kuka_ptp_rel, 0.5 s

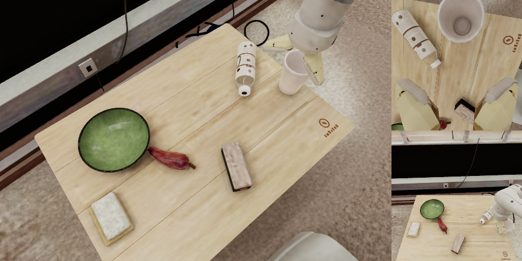R joints -38 36 62 85 -37 73 -69, 479 -262 204, 11 -6 -99, -98 -15 -10, 143. Camera 297 199 699, 35 -29 -89, -65 -76 -1

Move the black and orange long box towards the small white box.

PTP_REL {A1 4.62, A2 2.67, A3 7.47, A4 11.58, A5 -3.06, A6 -3.32, A7 -12.35}
GRIP(103.1)
